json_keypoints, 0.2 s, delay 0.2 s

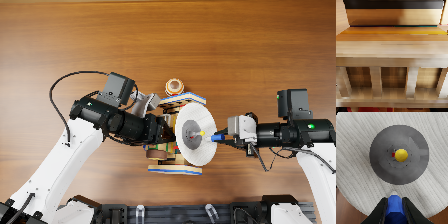R 188 -101 206, 8 87 -48, 100 -6 6, 17. L 195 41 178, -12 -71 -69, -10 -68 72, 63. Camera 33 30 903, 31 0 -95, -2 -100 0
{"right": {"points": [178.4, -205.5, 263.5, 169.9, -99.5, 205.0, 206.5, -101.7, 207.2]}, "left": {"points": [209.8, 126.5, 260.2, 190.8, 12.4, 207.7, 199.3, 69.1, 147.4]}}

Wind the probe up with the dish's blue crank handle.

{"right": {"points": [180.3, -205.3, 263.0, 179.0, -99.9, 204.4, 201.3, -101.2, 205.8]}, "left": {"points": [208.0, 127.6, 258.2, 189.4, 16.6, 203.0, 196.8, 65.5, 149.9]}}
